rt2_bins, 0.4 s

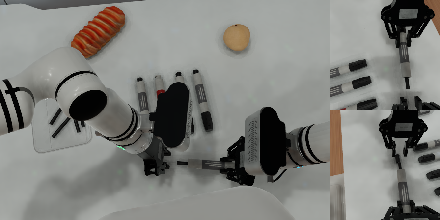R 251 -116 52, 10 49 -87, 98 -20 0, 18. L 276 3 55, -7 -31 -95, -98 21 0, 22. Camera 97 22 774, 36 -4 -93, -11 -99 0

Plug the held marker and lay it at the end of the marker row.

0 128 128 128 128 128 128 255 131 142 126 133 127 128 163
